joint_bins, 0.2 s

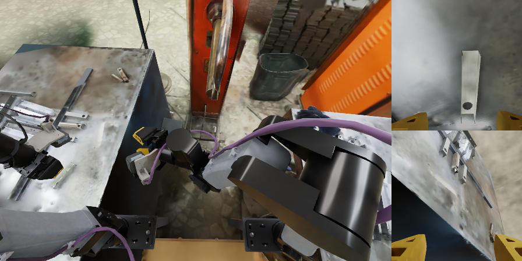R joints 56 113 38 62 -15 -63, 230 185 90, 32 92 -21, 54 1 84, 48. L joints 52 92 61 -59 -1 78, 164 443 65, -2 1 -100, -44 -90 0, 46. Camera 48 7 539, 45 2 -89, 2 -100 -1

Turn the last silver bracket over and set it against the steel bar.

128 128 128 128 128 128 131 128 129 125 133 127 127 126
